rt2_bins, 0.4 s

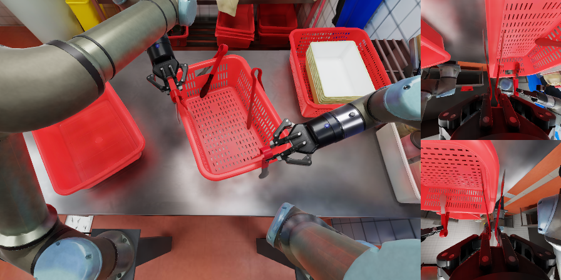R 263 -142 247, -29 87 -40, -94 -34 -7, 21. L 451 117 245, -85 -35 -40, 34 -94 8, 19. Camera 72 3 749, 42 2 -91, 1 -100 -1

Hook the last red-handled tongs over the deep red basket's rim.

0 129 130 101 126 126 128 186 128 125 100 128 127 128 190
